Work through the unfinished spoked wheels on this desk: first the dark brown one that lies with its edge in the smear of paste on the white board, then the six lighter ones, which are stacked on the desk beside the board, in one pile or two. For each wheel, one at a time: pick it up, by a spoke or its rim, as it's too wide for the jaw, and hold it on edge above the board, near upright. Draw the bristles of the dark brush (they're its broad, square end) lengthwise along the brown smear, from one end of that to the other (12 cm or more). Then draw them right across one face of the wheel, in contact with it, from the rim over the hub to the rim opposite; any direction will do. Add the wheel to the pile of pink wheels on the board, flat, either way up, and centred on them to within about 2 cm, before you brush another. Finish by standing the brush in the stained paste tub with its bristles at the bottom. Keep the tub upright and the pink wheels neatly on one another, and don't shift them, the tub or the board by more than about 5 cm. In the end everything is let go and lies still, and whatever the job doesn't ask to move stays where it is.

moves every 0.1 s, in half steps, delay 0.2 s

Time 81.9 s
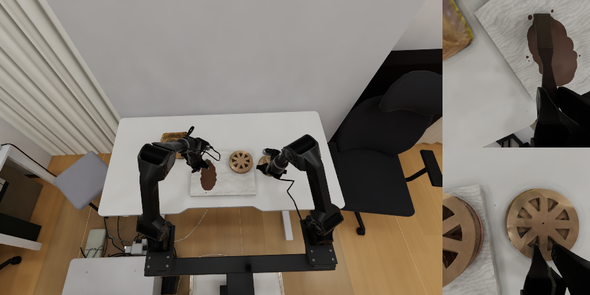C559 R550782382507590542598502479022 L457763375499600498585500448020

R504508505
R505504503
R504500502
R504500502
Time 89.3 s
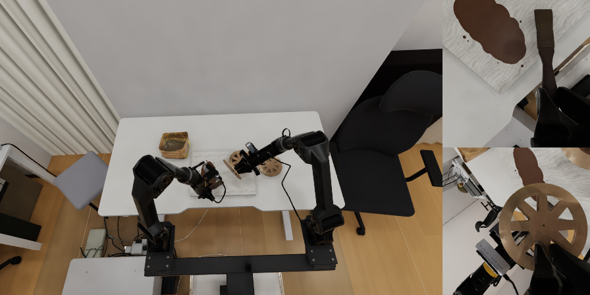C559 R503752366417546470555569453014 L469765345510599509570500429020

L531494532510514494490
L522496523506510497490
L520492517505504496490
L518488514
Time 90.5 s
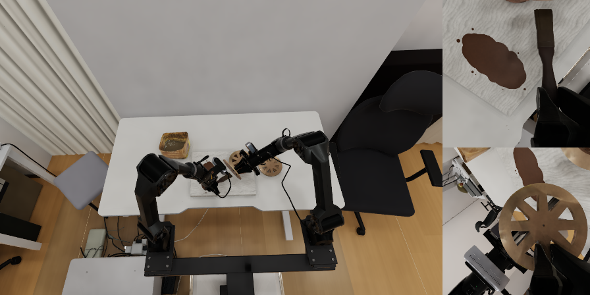C559 R503752366417546470555569453014 L476762353514598514562502421020

L507490504
L507492504
L504496502
hold
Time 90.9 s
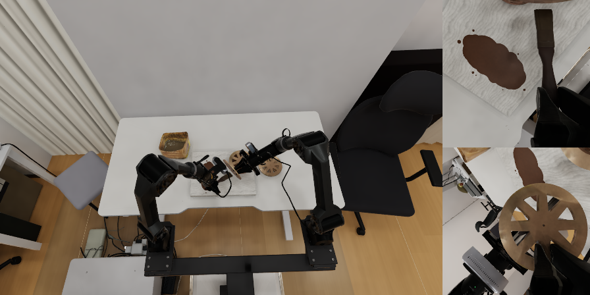C559 R503752366417546470555569453014 L477762354515598514562502422020

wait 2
L505498503
L508498506
L510486507
L508476506
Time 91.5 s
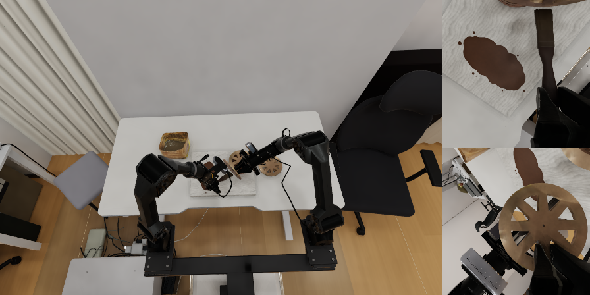C559 R503752366417546470555569453014 L478761354515598515562502422019

L501456498
L497436496
L497426494
L497422494
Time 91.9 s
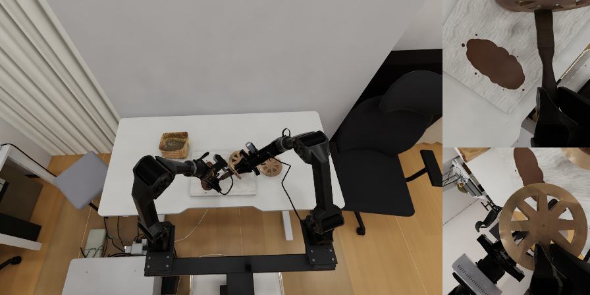C559 R503752366417546470555569453014 L478756354514598514562502422020

L498422495
L497420494
L496420495
L497420496
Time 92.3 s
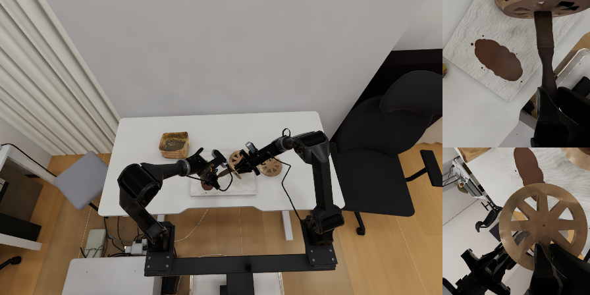C559 R503752366417546470555569453014 L477744353514598514562502422020

L481432481
L461446466
L469468473
R503506504506500497490 L466500473
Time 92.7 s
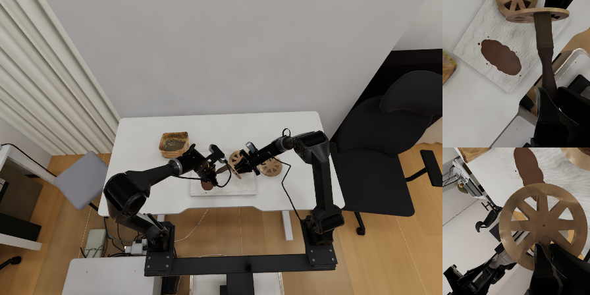C559 R503752366416546470555569453014 L475731351515598515562502422020

R503508506513502493490 L466520478
R508516515525502486490 L463534494495492506490
R511520522535502480490 L466540514495486506490
R512522529542502477490 L473542535492482507490
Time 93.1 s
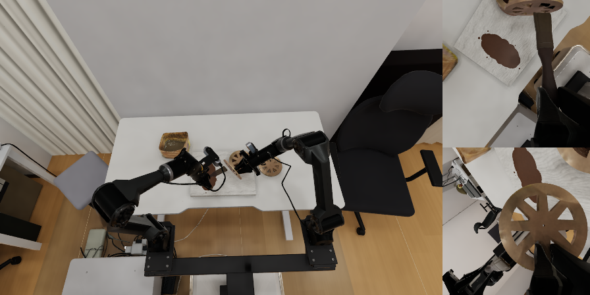C559 R504753366418549472557569455014 L470729346515598514562502421020

R512524529543502473490 L479550545491482509490
R513524532544500471490 L482552552491482509490
R515524532544498471490 L485548555492482507490
R516524533544496471490 L485548555493482505490
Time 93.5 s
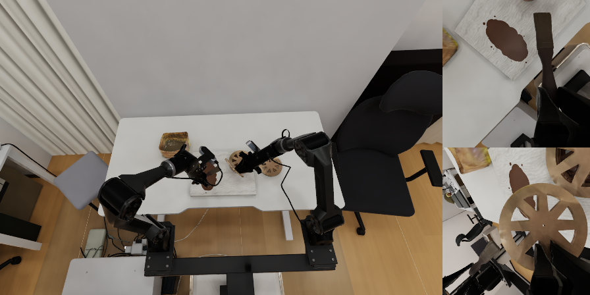C559 R506757369425564484566569470014 L465735350509599510569501427020

R516524533544494471490 L486550553493482505490
R516524533543494470490 L485552551493484505490
R516522533543492470490 L485554551493484505490
R518522534542492468490 L485554551495484506490
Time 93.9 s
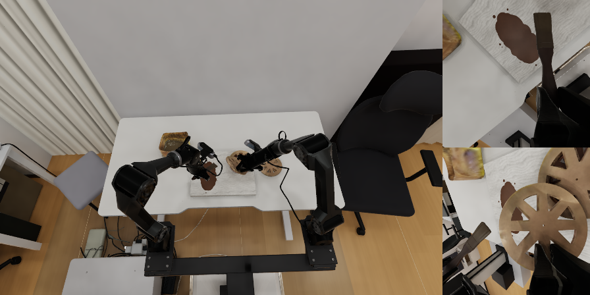C559 R508761373437577497577563489014 L463743358504600506575500434020

R518522534540490467490 L485556551495486504490
R518520534540490467490 L484556548495486504490
R520520535539490464490 L482556547495486504490
R521520533539488464490 L484554544495488504490
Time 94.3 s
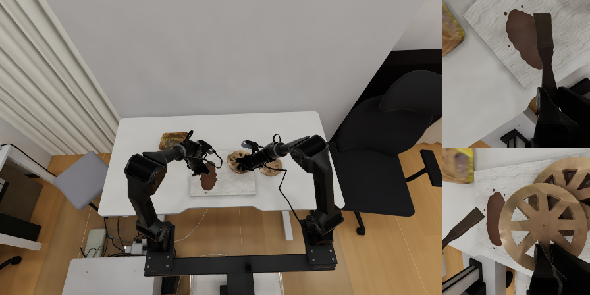C559 R510765376450586511587549506014 L461751366501600501580500440020

R520522535537488463490 L483550541496488503490
R523524534536486460490 L485542533498492504490
R523526534534488461490 L488536528499492502490
R520524535533490463490 L490528520499494502490
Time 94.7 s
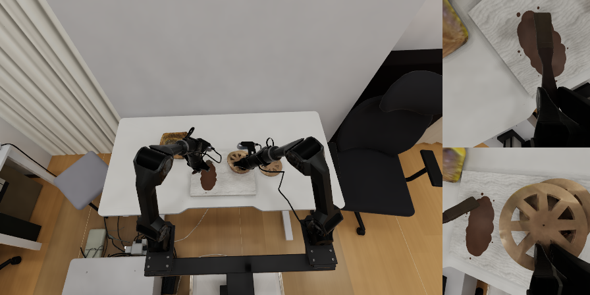C559 R512768380465590525593530522014 L459759372500600498583499445020

R515520535528490467490 L490522515
R510512528521492477490 L492516511
R508512524515496485490 L494512508
R505512521509500491490 L495510506
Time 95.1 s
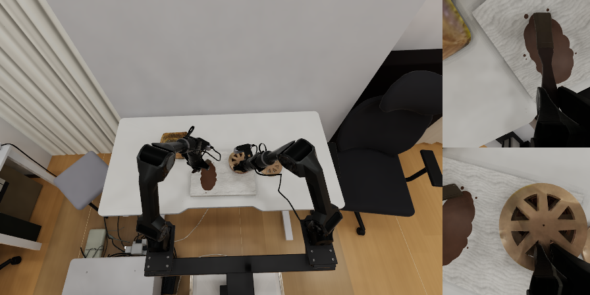C559 R515773383480591536594508532014 L458762374499600497585499447020

R502514517505502494490 L495510506
R501512516505502494490 L495510504
R501514516505502496490 L494510503
R502512517505502496490 L494508503
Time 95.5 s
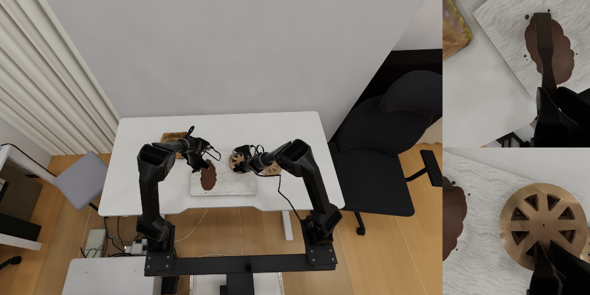C559 R516776384483591538594503534014 L458762375499600497585499447020

R503508515505502496490 L496504503
R502504514506502497490
R502502513504502497490
R503502511
